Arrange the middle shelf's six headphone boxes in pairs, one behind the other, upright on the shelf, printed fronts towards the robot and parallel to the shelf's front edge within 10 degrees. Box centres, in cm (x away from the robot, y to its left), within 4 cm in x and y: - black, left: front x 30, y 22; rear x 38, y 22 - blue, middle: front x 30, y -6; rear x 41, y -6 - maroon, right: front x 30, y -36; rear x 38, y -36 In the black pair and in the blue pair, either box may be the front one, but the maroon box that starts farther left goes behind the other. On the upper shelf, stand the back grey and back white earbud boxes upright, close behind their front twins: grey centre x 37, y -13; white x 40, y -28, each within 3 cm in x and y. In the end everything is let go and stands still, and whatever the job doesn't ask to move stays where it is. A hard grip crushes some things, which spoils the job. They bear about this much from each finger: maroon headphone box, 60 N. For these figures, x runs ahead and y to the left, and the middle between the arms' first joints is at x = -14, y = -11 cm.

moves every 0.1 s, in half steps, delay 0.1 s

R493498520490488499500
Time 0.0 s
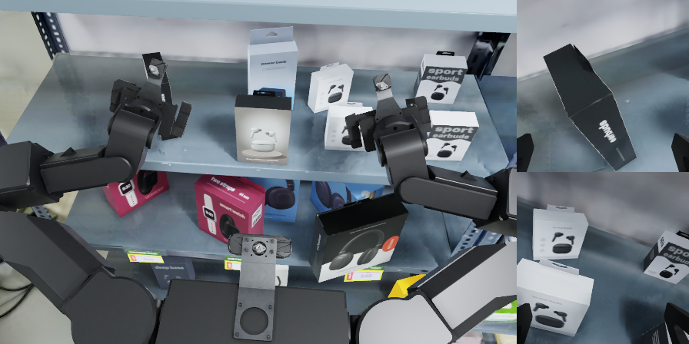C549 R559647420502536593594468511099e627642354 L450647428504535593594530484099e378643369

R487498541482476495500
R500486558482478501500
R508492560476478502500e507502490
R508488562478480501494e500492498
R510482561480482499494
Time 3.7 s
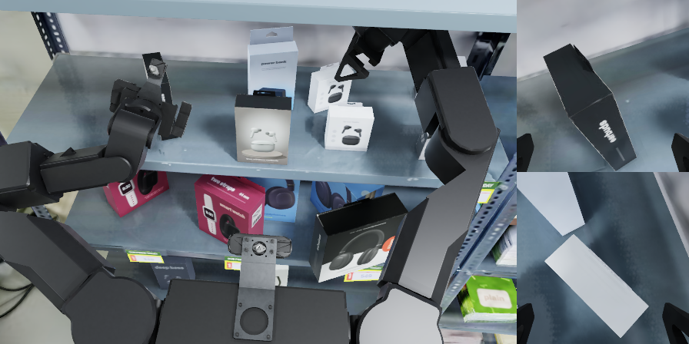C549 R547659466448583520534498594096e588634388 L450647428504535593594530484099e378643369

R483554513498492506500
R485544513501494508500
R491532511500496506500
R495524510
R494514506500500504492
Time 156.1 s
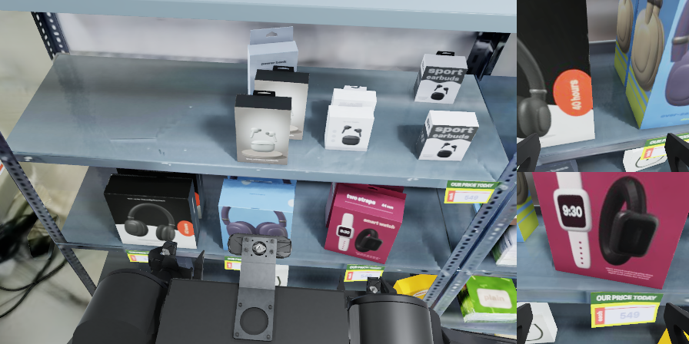C549 R567762388502524597600501498098e626716325 L455750401524527593597500476089e389734304

R506494494500500498500
R506498500
R508496505
R509494507
R509494507
R509494509
R507494508
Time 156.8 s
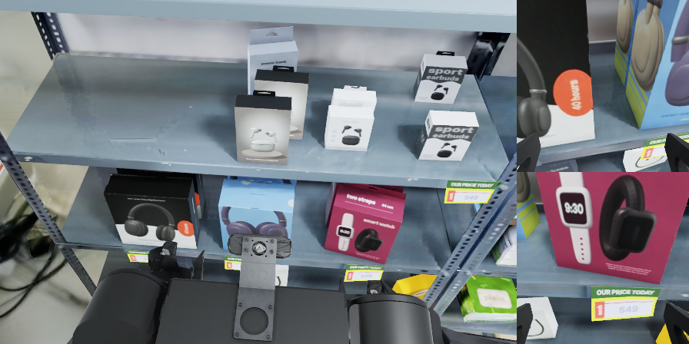C549 R567762386501524597600500499098e627715324 L455750401524527593597500476089e389734304

R504498506
R504498506
R504498506
R504498504
R502498504
R500498504
R500498504
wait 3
R507500508500496500490 L530502498500506500500
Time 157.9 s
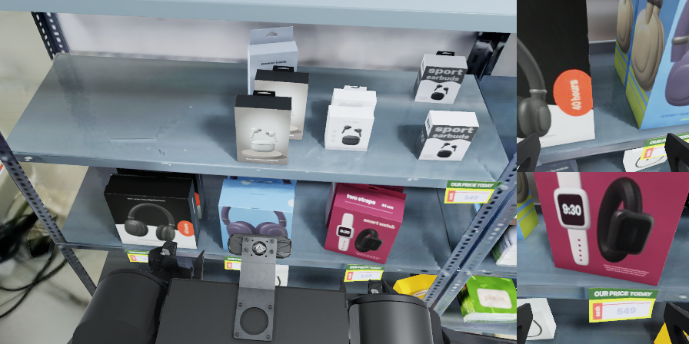C549 R567761387501524597600501499097e628713325 L455750401524527593597500475089e391735305

R515502513500494500490 L562506496500512500500
R529502516502494496494 L580508495500514498500
R533508514500496496489 L584504503502514496500
R531508514500496496489 L580506501502514498500
R529508514500496496494 L578508501500512498500
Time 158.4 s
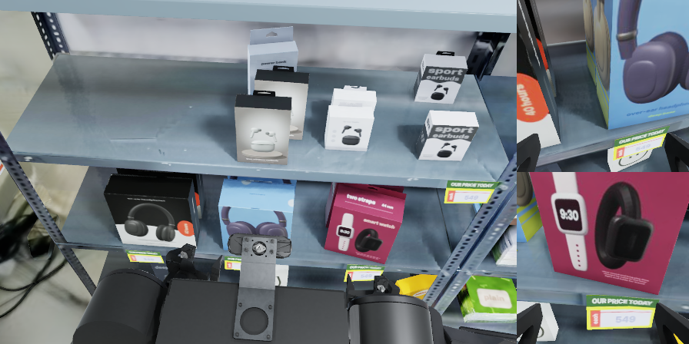C549 R571761390494523597600501506077e631708325 L472752399534528590593501464089e397740309

R529508516500494496489 L582508501500512496500
R531508516498494498489 L584506501502514496500
R533506516498496496494 L580508501502514498500
R533506514500496496490 L580508501502514498500
R529506514500494496489 L582506501502514498500
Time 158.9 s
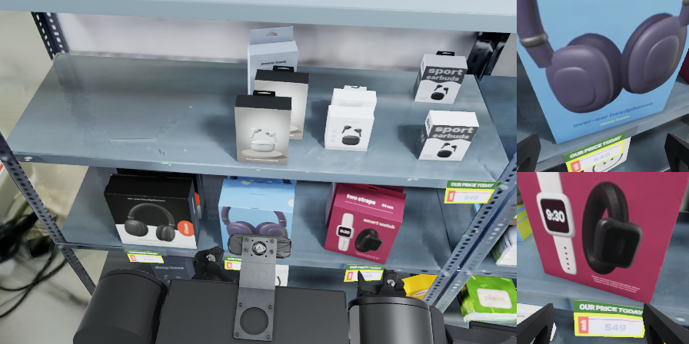C549 R575761394488523596599502512059e633702325 L491753398545526585588500453089e406747314

R531508516500496496493 L582506501500514498500
R533506518500496496489 L582506503500512498500
R531508516500496496489 L582504505502512498500e560526524
R533506516500496496494 L584506505502514498500
R533508516500496496489 L581508509502512500500
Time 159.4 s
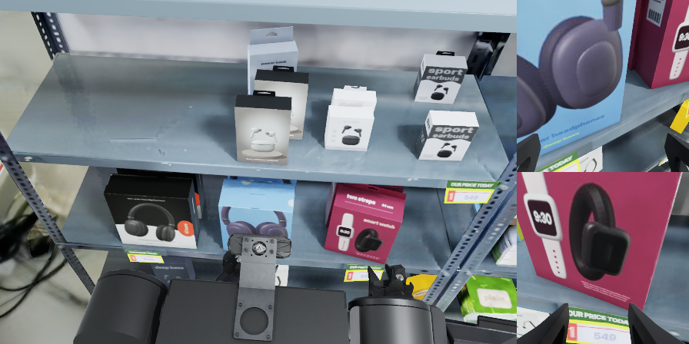C549 R580762397482523596598501518042e635697325 L509755397555525579582500443089e418752320

R533506516500496496489 L579510515502512500500
R531506516500496496494 L579508517500510498500
R533506516500496496489 L580510521500510498500
R533506516500494498489 L580510525500510500500
R533506516500496496494 L576512527500510500500
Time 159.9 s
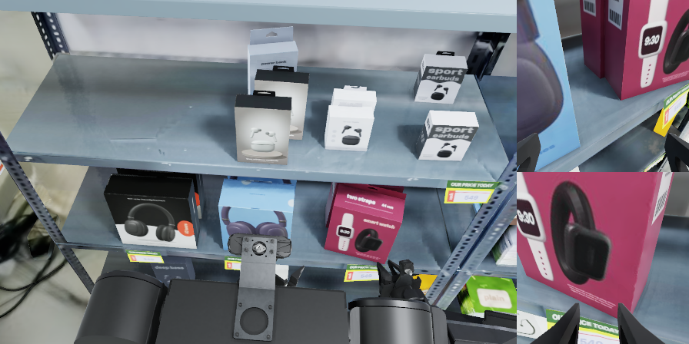C549 R585763401476524594597502524021e636693326 L526758401562525574577500436089e430755328

R535506516500496494490 L576510529502510498500
R529504516500494496489 L576514531500508500500
R531504516500496496494 L572514531498508500500
R527504510 L553506521500506498500
R522504507502498496489 L541506517500504500495
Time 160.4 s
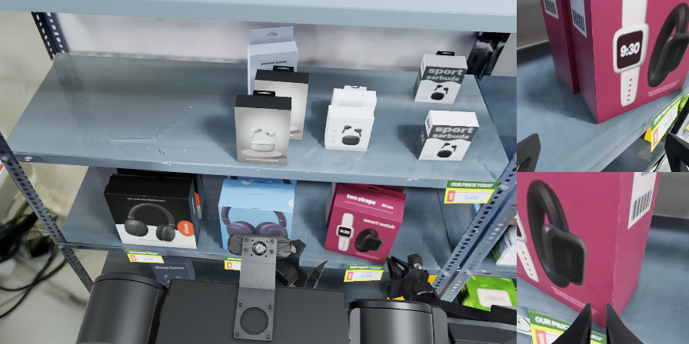C549 R589763404473524593596501528011e637691326 L539760407566525571573500432089e439756336

R516504505500496498489 L539510515500504500495
R521504509 L545502517
R520504507 L541498513500504498500
R514504505500500498500 L533500510
R512504503 L527500510500504500500
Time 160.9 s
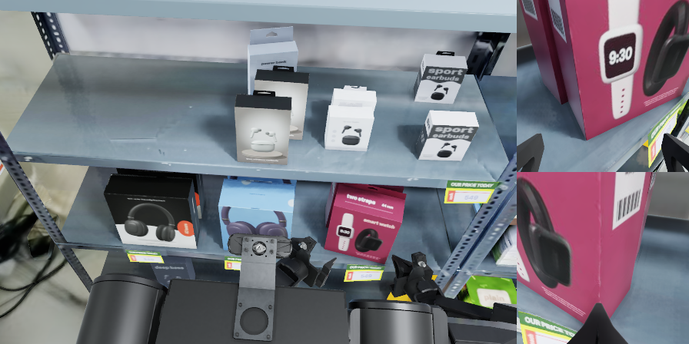C549 R591764405471524593595501530000e637690326 L545763409568525569571500430085e445756340

R512502505502498498500 L527498510
R512502503 L529494508
R514502505 L529494508
R512502503 L526494506500504498500e514492527
R510502503 L520494507e508492528
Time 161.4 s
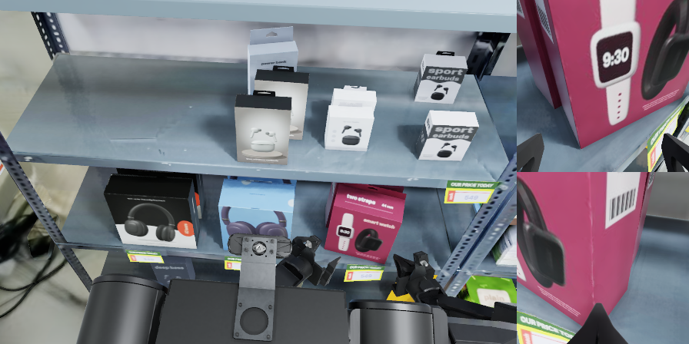C549 R592764406470524592595501531000e637690326 L549764411569526568570499429085e447755343

R508502501 L514492505
R506502500 L504498504
R506500500 L504500502
R506500500 L504498502
R506502500 L504498504
R504502500 L504498504
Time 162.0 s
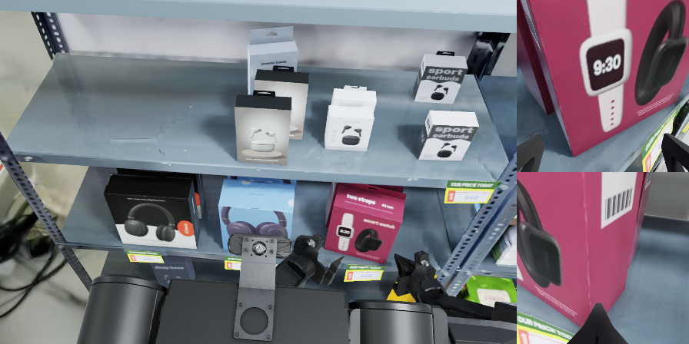C549 R593764406470524592595500531000e637690326 L550763411570525567569500428085e448754345

L502498502
hold
L504498498
hold
L504498500
L502498500
R510500527 L516498525
R518500557 L527498552
R520496555 L523496549
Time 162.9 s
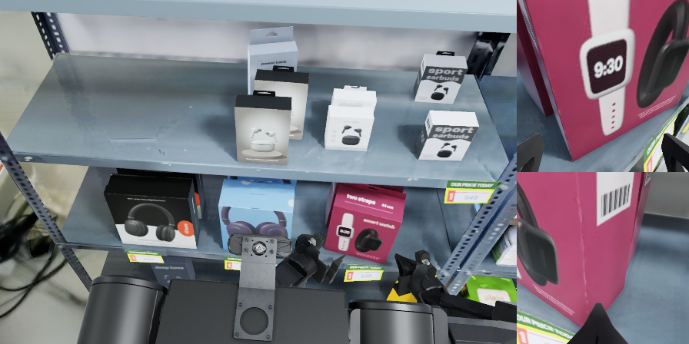C549 R596764410470525592595499532000e637690327 L553763415570525567569500427085e450754347

R496498538 L516498531
R475508518 L517508511
R465504518 L524510502e519492519
R461500517 L528500498e519490521
R470498508 L519498485
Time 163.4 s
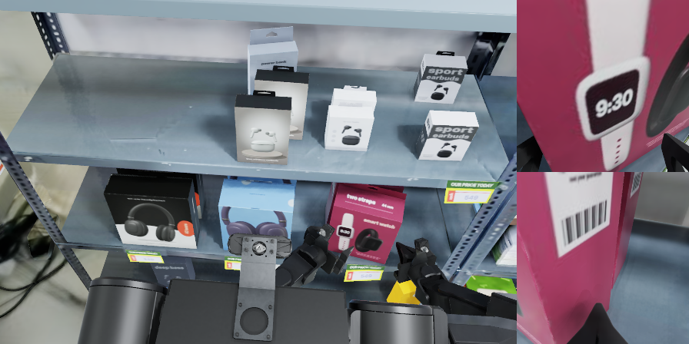C549 R595764416472525593596498529000e636692330 L558763419569525568570500429085e455752352

R476496504500496504500 L510498473
R482496503 L506498464
R486496503 L502498462
R488496503 L503498454e489506487
R490496505 L501498454e487504491
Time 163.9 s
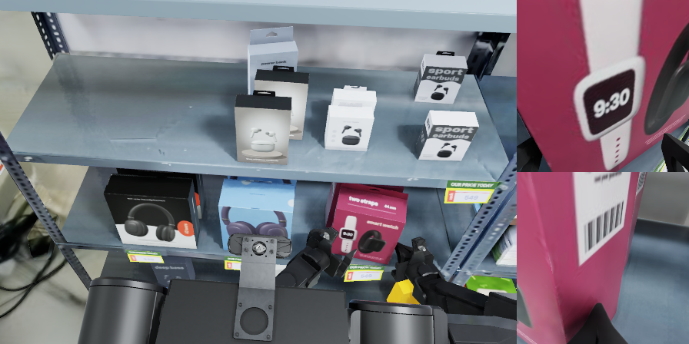C549 R594764416472525593595498530000e636692330 L559763415567525569572500430085e455752352

R510496501 L482496467
R524496500 L459498483
R522492472 L457494463
R519486451 L466492442
R504490438 L481494429
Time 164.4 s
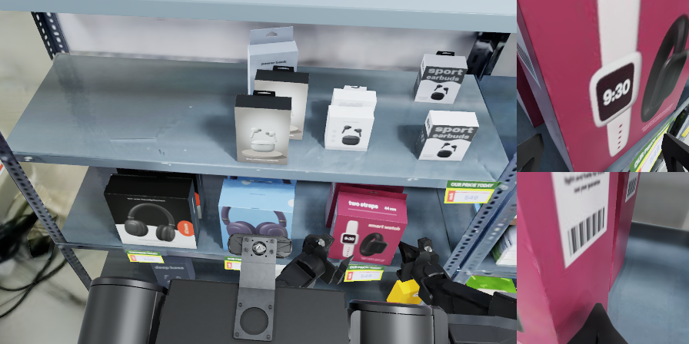C549 R600761412471522593595496530000e637689328 L555761406569525568570500428085e450753349

R482502437494498506500 L486494439
R477504449494498506500 L483494457
R481506453494498504500 L482498465
R487508459494498502500 L484502467
R488510463494498502500 L482504473
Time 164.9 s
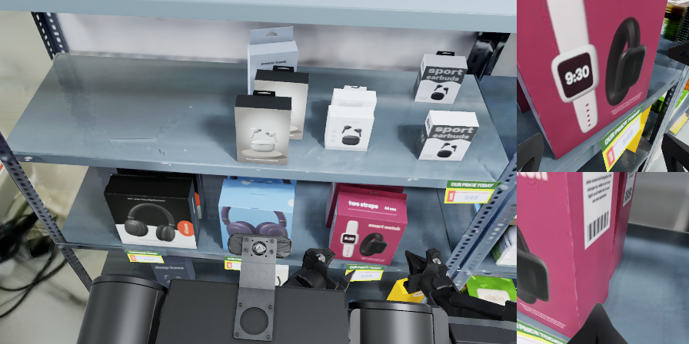C549 R599759404470522593595497531000e639685324 L555758397570524567569500428085e449755344

R486510467494498502500 L482504477e482502493
R486510467494500504500 L483506479e482500495
R486508469494498504500 L485504479
R486510467494498502500 L485502481
R490510473 L485502483
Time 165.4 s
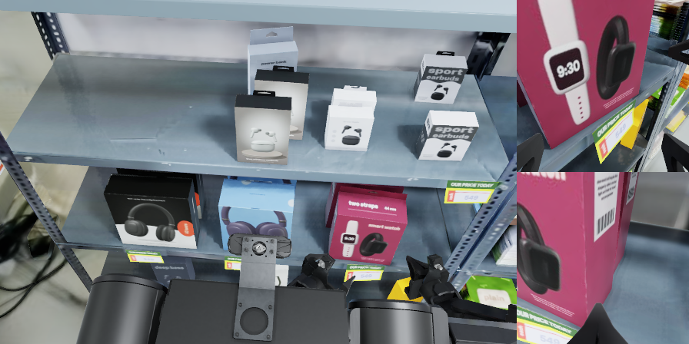C549 R599758401470522593595497531000e639683323 L554757394570524567569500428085e448755342

R486512477494498504500 L485508485
R487512481494498504500 L486508493
R489512483 L484508495
R489512483 L484508495
R489510485 L488508495
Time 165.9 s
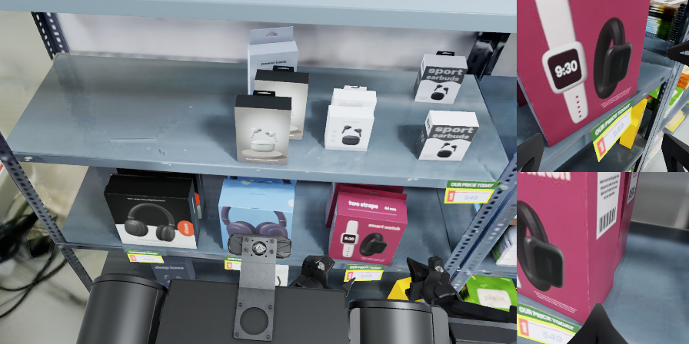C549 R598759400470522593595498531000e639683322 L553758392570524567569500428085e447755342

R491508489 L496504496
R498504494
R500504496
hold
hold
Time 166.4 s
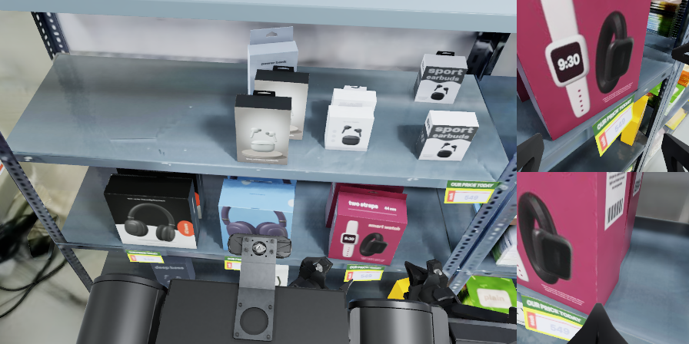C549 R597760398469523592595500532000e639683322 L553758392570525567569500428085e446756341

hold
R497498490500500500521
R497496480500500500521
R494498472500500500538
R492498472500500500524
R490498477498500500534
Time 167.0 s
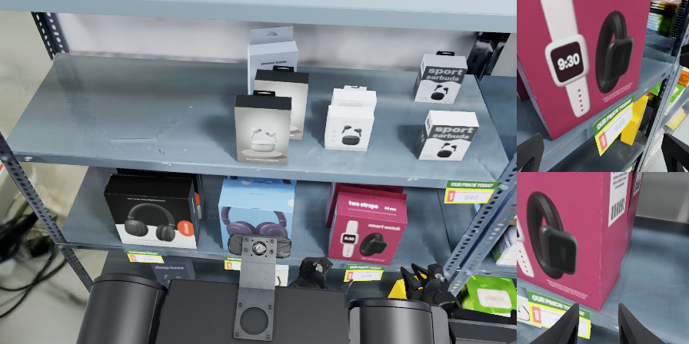C549 R597759394470523593595499531040e640681321 L553758392570525567569500428085e446756341

R493496480500498500523
R495496484500498500513
R495500484500500500524
R493498484500500500523
R493498484500498500513
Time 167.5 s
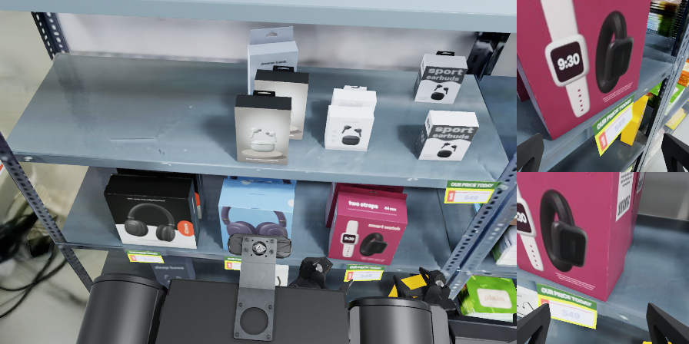C549 R596759390470524592595500531083e640680320 L553758392570525567569500428085e446756341

R495498488
R498500494
R496500498
hold
hold
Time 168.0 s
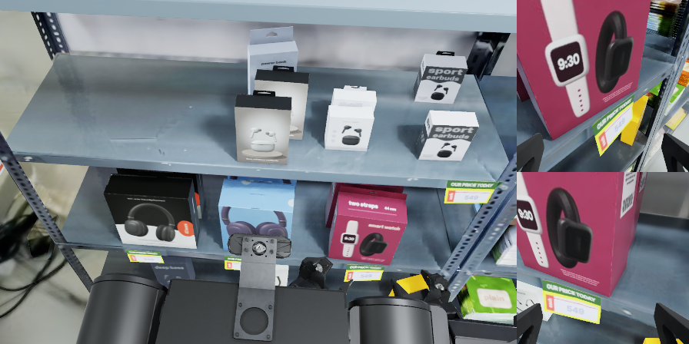C549 R595759388470524592595500531084e640680320 L553758392570525567569500428085e446756341

hold
hold
hold
hold
hold
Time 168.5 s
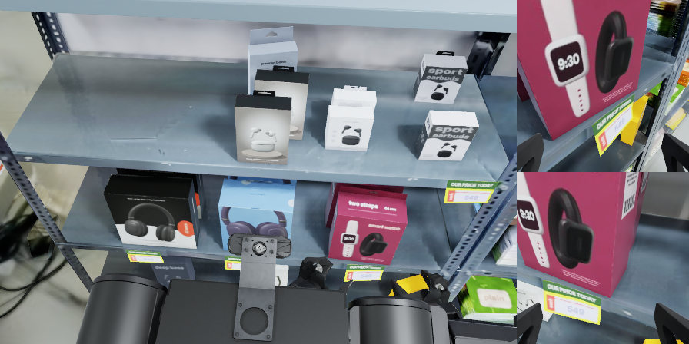C549 R595759388470524592595499531084e640680320 L553758392570525567569500428085e446756341

hold
hold
hold
hold
hold
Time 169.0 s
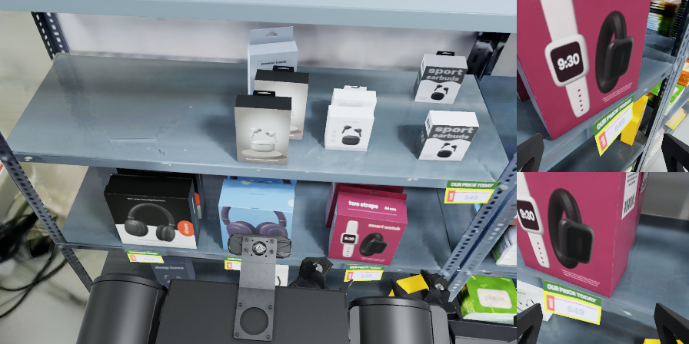C549 R595759388469524592595499532084e640680320 L553758392570525567569500428085e446756341

hold
hold
hold
hold
hold
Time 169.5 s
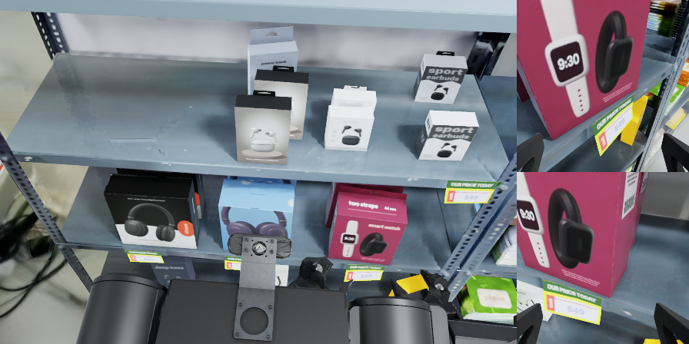C549 R595759388469524592595499532084e640680320 L553758392570525567569500428085e446756341

done
